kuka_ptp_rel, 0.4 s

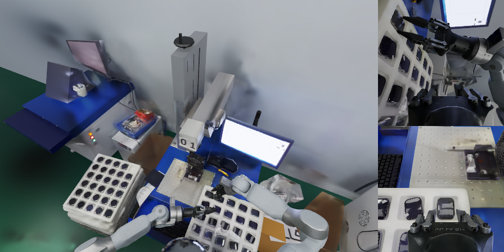R joints 7 41 -67 90 49 -33 -31, 516 -116 58, 19 49 -85, 94 -34 2, 43. L joints 47 -47 25 -104 -128 27 -1, 378 -119 162, 20 -96 -17, 3 -17 98, 33. Camera -40 -18 1295, 68 4 -73, 5 -100 -1

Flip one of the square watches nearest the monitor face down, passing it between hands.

R: PTP_REL {A1 0.07, A2 0.29, A3 -0.67, A4 -0.56, A5 0.19, A6 0.59, A7 0.21}
R: GRIP(37.2)
L: PTP_REL {A1 -1.73, A2 0.87, A3 2.42, A4 -0.04, A5 -0.82, A6 -1.29, A7 1.10}
L: GRIP(32.5)
